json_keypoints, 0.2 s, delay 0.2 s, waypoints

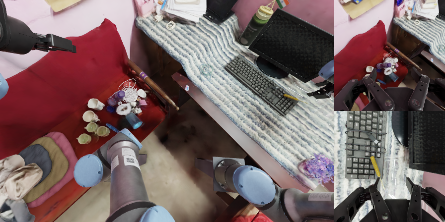R 451 -728 418, 23 4 -97, 75 -64 15, 66. L 376 359 744, 50 -1 -87, -1 -100 0, 88. Camera 89 -6 1074, 29 5 -95, 7 -100 -3
{"right": {"points": [423.3, -733.5, 535.0, 418.7, -700.7, 411.9, 483.4, -756.2, 424.9]}, "left": {"points": [315.5, 359.9, 847.5, 375.0, 305.0, 743.9, 376.2, 412.6, 743.4]}}

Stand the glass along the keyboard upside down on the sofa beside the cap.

{"right": {"points": [430.0, -741.2, 525.2, 420.3, -704.6, 402.3, 491.7, -762.4, 414.4]}}
